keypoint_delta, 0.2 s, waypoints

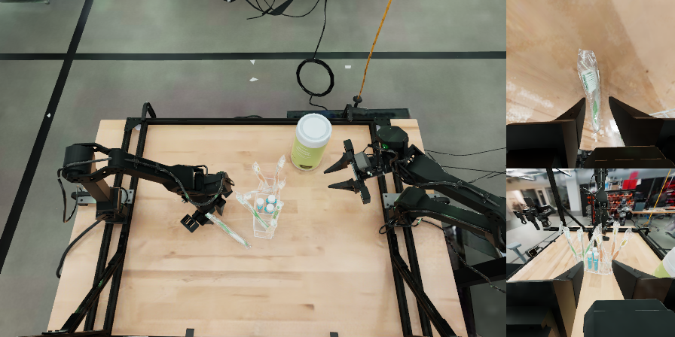R 202 831 347, -94 30 -16, -17 1 99, 39. L -140 1012 286, 25 94 -23, 68 0 74, 33. Camera 1035, -2 91 42, 100 2 0

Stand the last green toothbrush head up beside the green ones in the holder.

R500500500501500496499500504 L500508500490500489511500512
